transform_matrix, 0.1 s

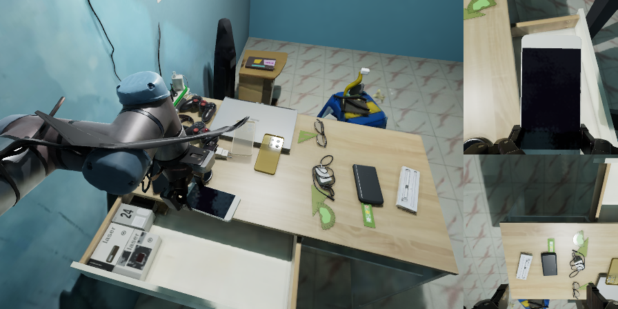R 370 -382 425, 50 -1 -87, 2 100 0, 88. L 431 170 212, -3 -18 -98, -98 18 0, 68. Camera 151 7 762, 61 15 -78, 24 -97 1
right matrix: -0.866 0.022 0.499 0.370 0.017 1.000 -0.015 -0.382 -0.499 -0.005 -0.866 0.425; gripper: 0.088
left matrix: -0.176 -0.984 -0.030 0.431 -0.968 0.178 -0.178 0.170 0.180 -0.002 -0.984 0.212; gripper: 0.068

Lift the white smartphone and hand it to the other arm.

left matrix: -0.021 -1.000 -0.002 0.411 -0.980 0.021 -0.200 0.172 0.200 -0.002 -0.980 0.225; gripper: 0.052
